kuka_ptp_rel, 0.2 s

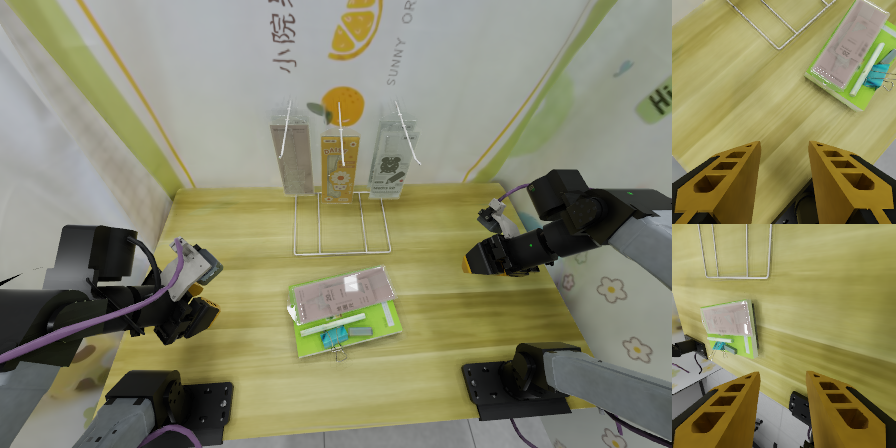R joints -2 67 52 -69 -29 -5, 192 -256 138, 10 48 -87, 11 -88 -47, 41. L joints -4 42 42 -67 21 36, 154 259 146, 35 -39 -86, -70 -71 4, 43. Camera -14 54 620, 56 -7 -83, -7 -100 3

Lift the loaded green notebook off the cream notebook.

R: PTP_REL {A1 2.76, A2 0.41, A3 -4.70, A4 4.30, A5 -3.07, A6 2.45}
R: GRIP(39.9)
L: PTP_REL {A1 -6.13, A2 -2.91, A3 -4.84, A4 3.16, A5 -0.12, A6 -1.15}
L: GRIP(42.2)
